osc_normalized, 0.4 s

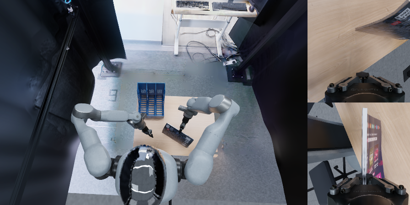R 259 -235 196, -60 23 -77, 67 -38 -64, 8. L 217 -10 166, -34 -48 -81, -25 -79 56, 0. Camera 44 -26 1456, 35 2 -94, 5 -100 0

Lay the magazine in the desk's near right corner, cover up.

[0.005, -0.005, 0.028, -0.004, -0.012, 0.002, 1.00, 0.030, 0.064, 0.041, 0.000, 0.001, 0.000, 1.00]
